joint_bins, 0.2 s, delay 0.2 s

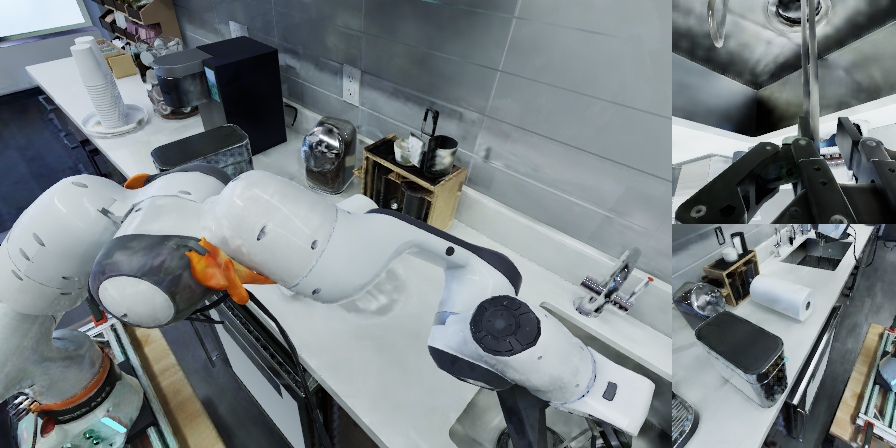R joints -37 46 -9 -79 35 169 -32, 623 -638 112, 54 -46 -71, 66 75 1, 24. Camera 163 -527 698, 48 56 -68, 76 -65 0

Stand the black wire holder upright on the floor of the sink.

127 128 129 127 128 129 127 176
